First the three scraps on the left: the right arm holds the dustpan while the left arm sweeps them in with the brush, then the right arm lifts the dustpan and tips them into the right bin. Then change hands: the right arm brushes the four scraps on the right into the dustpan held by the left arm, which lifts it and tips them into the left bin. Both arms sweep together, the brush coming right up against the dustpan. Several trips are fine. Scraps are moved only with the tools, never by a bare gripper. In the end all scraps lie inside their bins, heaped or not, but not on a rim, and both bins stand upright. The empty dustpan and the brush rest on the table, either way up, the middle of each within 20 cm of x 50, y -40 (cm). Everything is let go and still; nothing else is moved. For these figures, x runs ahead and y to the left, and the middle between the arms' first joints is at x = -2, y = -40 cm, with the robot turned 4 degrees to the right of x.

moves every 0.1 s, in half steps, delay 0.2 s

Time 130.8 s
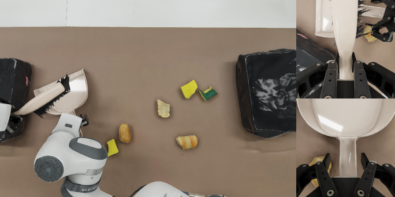C583 R429703252483592536590500543067e545632173 L398665256500600500557500418023e405577138

R503496497
R504496498
R503496500
hold
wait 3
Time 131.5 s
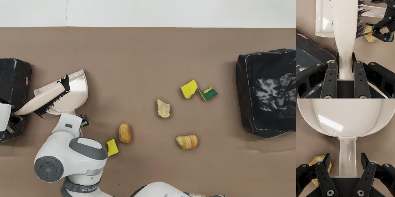C583 R429703252483592535591500542067e545631173 L398665256500600500557500418023e405577138

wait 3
R500500500500500500460
R500500500500500500460
R500500500500500500460
R500500500500500500460
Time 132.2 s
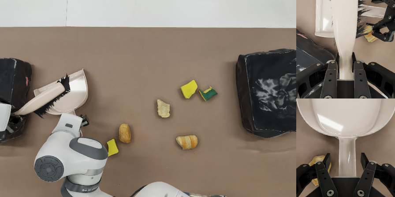C583 R429703252484592535591500542058e545631173 L398665256500600500557500418023e405577138

R500500500500500500465
R500500500500500500470
R500500500500500500470
R500500500500500500470
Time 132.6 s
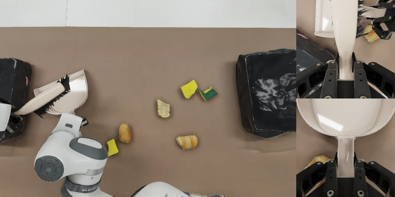C583 R429703252484592535591500542030e545631173 L398665256500600500557500418023e405577138

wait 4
R504472496
R508442491
R512414487
R514424488
R530432471
R544446457499496499490
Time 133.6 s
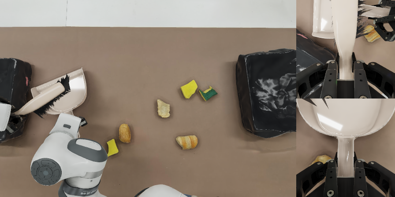C583 R429696252483592536591500542030e547628173 L398665256500600500557500418023e405577138

R560452444
R549464455
R558476448
R562488441500500503490
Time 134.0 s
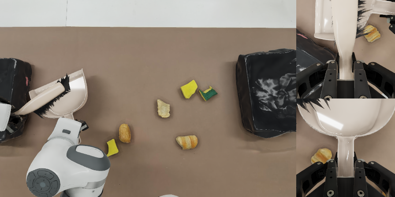C583 R434688247484592535590499544030e552617171 L398665256500600500557500418023e405577138

R568498429
R557498441
R559494438502498504490 L518496493
R561492436 L535490487
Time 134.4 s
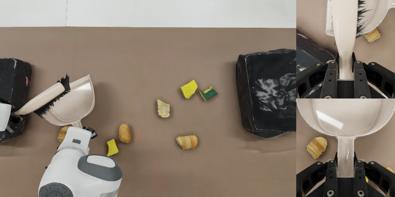C583 R443686240484592535590499544030e560605168 L398665256500600500557500418023e405577138

R565492429503498506490 L550486479
R552492442 L542484479
R554488441 L545488474
R554486438502498507490 L549496469
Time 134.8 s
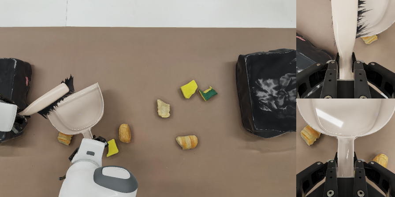C583 R452687232484592535589498546030e567595163 L402664256500600499557500418023e405577137

R558486431502498507490 L557502463
R545486444502498507490 L547506465
R548484441503498506490 L549510461
R550482440503498506490 L551512458
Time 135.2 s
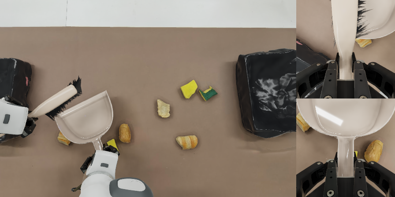C583 R462688224483592535588498547030e574588156 L410663254499600499556500417023e406577135

R554482432502498507490 L557514455
R540480447503498508490 L547512462
R543476444504496507490 L547512462
R545474441504496507490 L549514461
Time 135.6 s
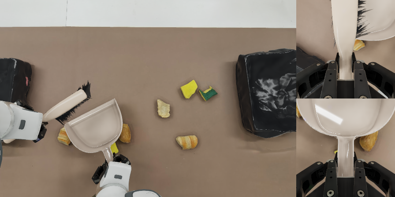C583 R471689215483592534588498548030e580583149 L417664250499600498556499417023e408576133

R551474432504494507490 L554518458
R537474447506494506490 L545516465
R541472445506492506490 L544518462506498497490
R543470444506492506490 L544520459506498497490
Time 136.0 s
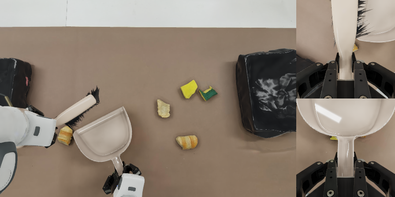C583 R480690207482592534588499548030e587579141 L425665246498600498556499417023e409576130

R547470437507490507490 L550524456504498496490
R534470450507490507490 L539522462506498497490
R536468445507490507490 L533532465506498497490
R538466440507490507490 L529542467507498496490
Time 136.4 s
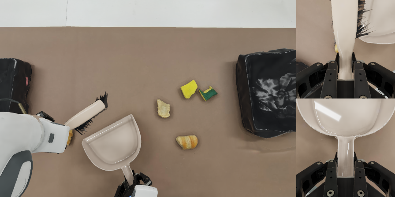C583 R487690200482592534588499548030e592577132 L431667242498600497556499417023e410576128

R542466430507488507490 L532554467507498496490
R528464441507488507490 L522544471506498497490
R533464440507488507490 L516550474506498497490
R535464440507488507490 L511554480506498497490
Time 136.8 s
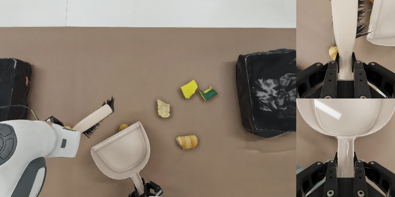C583 R496690193481592534587499550030e599575122 L436672239499600497556499417023e410576126

R535466437507488507490 L511560483506498497490
R527464446507488507490 L510554484504500496490
R522472451507488510490 L508552489
R513478460506490508490 L507548493
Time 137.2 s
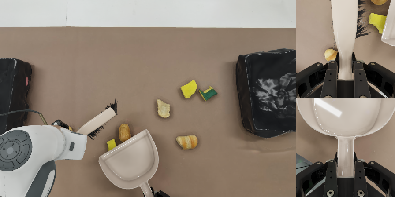C583 R506690183481592534586498552030e609576112 L438680236498600498556500417023e411576126

R506482464506490508490 L506546497
R499484469506490508490 L507544498
R491480472506490508490 L508542500
R487478476504490507490 L510538501
